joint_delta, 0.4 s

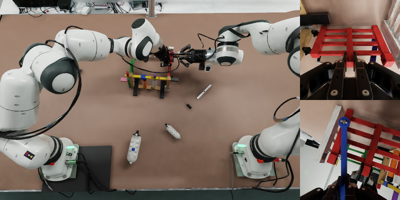R joints 2 27 21 -127 112 127 2, 519 -125 156, 23 93 -28, -93 13 -34, 11. L joints -32 45 -20 -89 -16 149 -113, 488 -92 121, -6 -48 -87, 99 -14 1, 15. Camera -85 30 1055, 34 0 -94, -1 -100 0

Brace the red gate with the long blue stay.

R492498496467529469405489 L498502500503499498495485
